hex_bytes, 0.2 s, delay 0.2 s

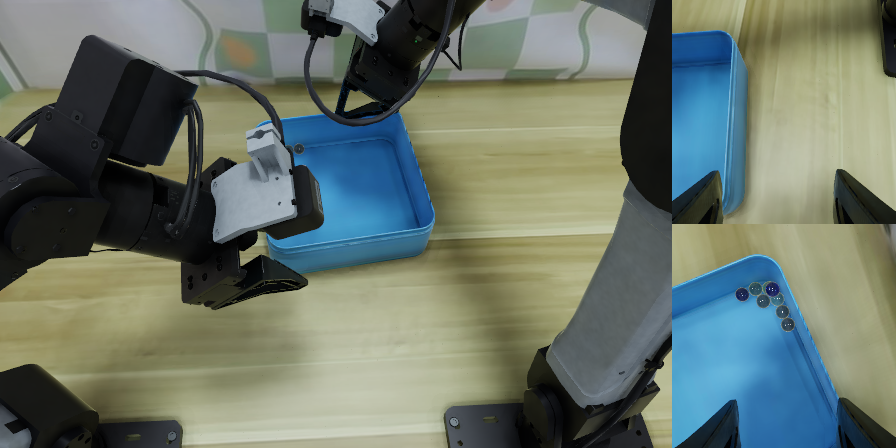R 27 425 443, -50 86 10, 20 1 98, 50. L -31 405 227, 71 68 17, 16 7 -98, 55. Camera 550, 2 84 53, 100 -3 0

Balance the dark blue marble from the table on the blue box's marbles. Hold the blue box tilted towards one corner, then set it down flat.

done
